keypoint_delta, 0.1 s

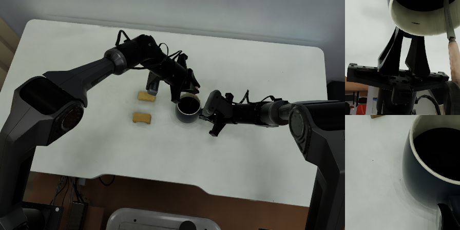R 105 786 280, -63 73 28, 42 2 91, 18. L 65 686 323, 65 75 -10, 15 1 99, 11. Camera 848, 0 94 33, 100 0 0

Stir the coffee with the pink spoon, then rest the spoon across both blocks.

R500500500507500516493500484 L507501478497501487500502510
